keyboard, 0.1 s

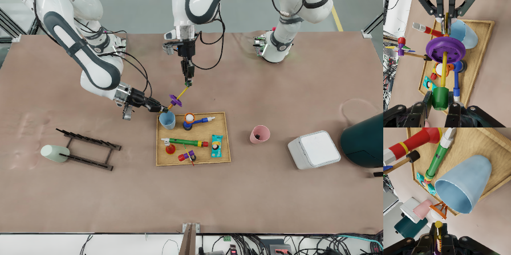R -139 767 372, 84 52 -14, -27 63 73, 7. L -26 697 472, 5 76 -65, -31 63 71, 24. Camera 933, -2 94 34, 100 2 0

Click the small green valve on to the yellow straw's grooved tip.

R> r1 x7 L> x24
